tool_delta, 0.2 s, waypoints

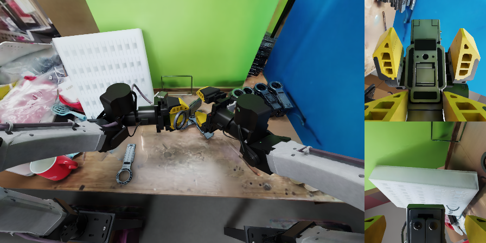R 48 395 322, -63 23 75, -4 94 -33, 73. L -1 377 273, 99 9 14, 4 -94 35, 32. Camera 587, -2 84 54, 100 2 0

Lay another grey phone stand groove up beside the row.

R502500500500501500479 L500500500500500500468
